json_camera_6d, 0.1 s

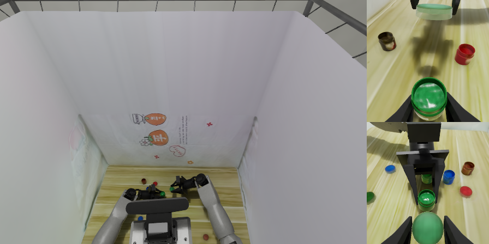R -70 433 1244, -89 35 28, -6 -72 69, 35. L -145 491 1291, 90 16 41, 19 69 -70, 34. Camera 1332, -1 -69 -72
{"right": {"position": [-0.070, 0.433, 1.244], "rotation": [-0.447, -0.595, -0.668, -0.064, -0.723, 0.688], "gripper": 0.035}, "left": {"position": [-0.145, 0.491, 1.291], "rotation": [0.394, -0.705, -0.589, 0.195, 0.691, -0.696], "gripper": 0.034}}

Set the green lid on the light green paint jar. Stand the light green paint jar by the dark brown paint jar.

{"right": {"position": [-0.073, 0.435, 1.246], "rotation": [-0.450, -0.595, -0.666, -0.058, -0.725, 0.687], "gripper": 0.029}, "left": {"position": [-0.135, 0.483, 1.290], "rotation": [0.398, -0.683, -0.613, 0.155, 0.709, -0.688], "gripper": 0.029}}
